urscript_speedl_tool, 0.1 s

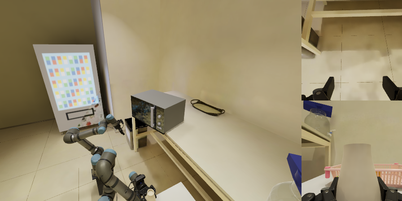R 0 1003 616, 53 -25 -81, -83 0 -55, 70. L -361 1023 1442, 43 88 22, 45 0 -90, 87. Camera 1091, 0 37 93, 100 0 0

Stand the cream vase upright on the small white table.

speedl(in_tool([0.004, -0.006, 0.002, -0.03, -0.01, 0.01]), a=5) # right
rq_move(168) # right
speedl(in_tool([0.000, 0.000, 0.000, 0.00, 0.00, 0.00]), a=5) # left
rq_move(1) # left
